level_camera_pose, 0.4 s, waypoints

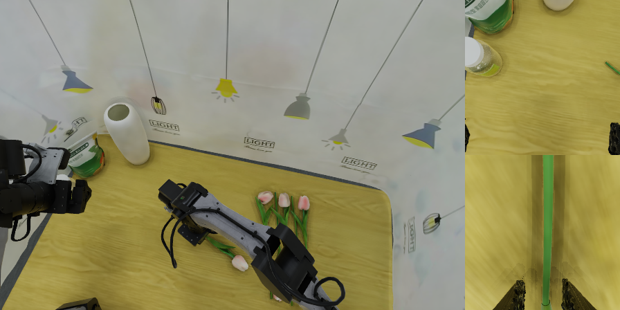R -69 874 233, 4 100 -3, 63 0 78, 28. L -356 625 257, 3 89 46, 100 0 -6, 94. Camera 895, 2 87 50, 100 -2 0
R483719308504600497563500578028 L411656314503589546600500494094

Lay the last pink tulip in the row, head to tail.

R482721309505600498562499579023 L411656314503589546600499494094
